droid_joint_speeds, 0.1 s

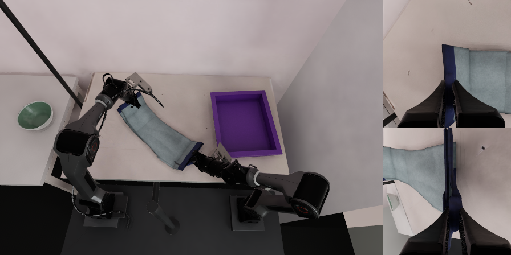R joints 54 73 -18 20 -6 69, 171 -64 67, 43 58 -70, -40 -57 -72, 12. L joints -11 104 -81 5 48 29, 440 229 124, 40 5 -92, -61 -73 -30, 12. Camera -127 -43 936, 47 -1 -89, 2 -100 2

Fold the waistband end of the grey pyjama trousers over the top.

[0.00, 0.00, 0.00, 0.00, 0.00, 0.00, 1.00, -0.61, -0.30, 0.28, 0.68, 0.09, -0.87, 1.00]
